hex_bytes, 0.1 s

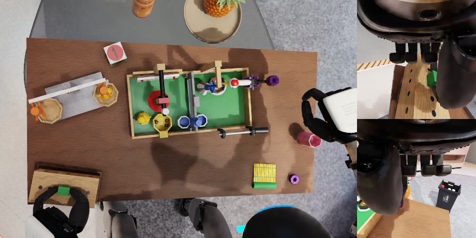R 451 710 10, -11 91 40, 22 41 -89, 0, tips -29 -91 196, -27 -105 209, -11 -72 124, 12 -75 124, 33 -86 130. L -138 766 -204, 6 79 61, -99 -3 14, 26, tips 4 81 199, 4 124 206, 10 76 122, 32 81 120, 54 87 122. Camera 1016, 18 98 -5, 98 -18 0

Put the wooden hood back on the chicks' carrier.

800800800800800800FFF8008008008008008008008008008008008008008008007EB80780F80E7FF7F4FFF800800800800800800800800800800800800800800800
